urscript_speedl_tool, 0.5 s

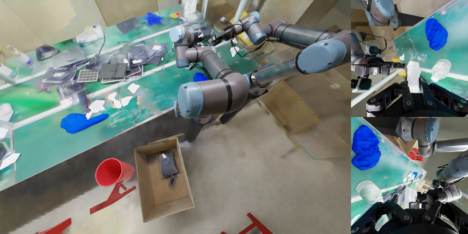R 219 634 788, -89 37 -27, -18 -83 -53, 87. L 164 639 810, 52 61 60, -74 67 -4, 31. Camera 1728, 0 93 38, 100 0 0

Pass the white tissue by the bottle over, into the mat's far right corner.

speedl(in_tool([-0.001, -0.001, 0.005, 0.00, 0.00, 0.00]), a=5) # right
rq_move(0) # right
speedl(in_tool([0.000, -0.031, 0.012, 0.00, 0.00, 0.00]), a=5) # left
rq_move(254) # left
